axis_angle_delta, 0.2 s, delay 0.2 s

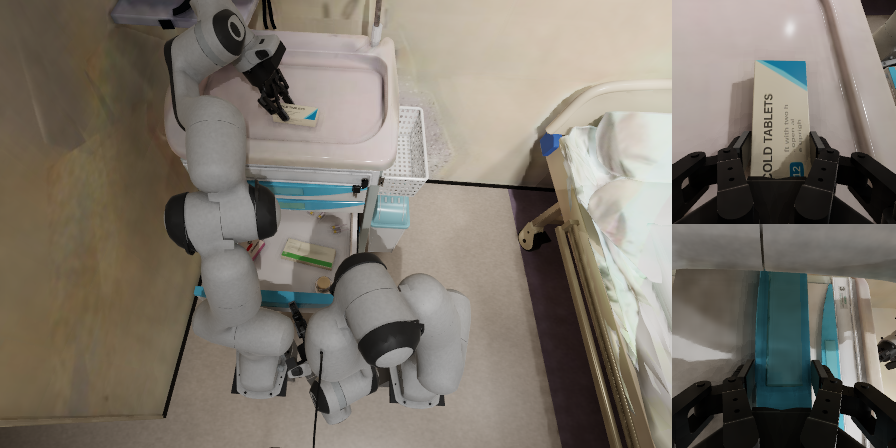R 97 150 169, 88 48 9, -9 -1 100, 49. L 573 195 515, -15 -50 -85, -99 13 10, 50. Camera -174 28 1250, 47 1 -88, 6 -100 2

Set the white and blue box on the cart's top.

right position: -1.3 0.3 -0.1; rotation: -0.03 0.25 0.97 1.4; gripper: 0.9
left position: -1.0 1.0 0.4; rotation: 0.84 0.31 0.45 1.1; gripper: 7.0
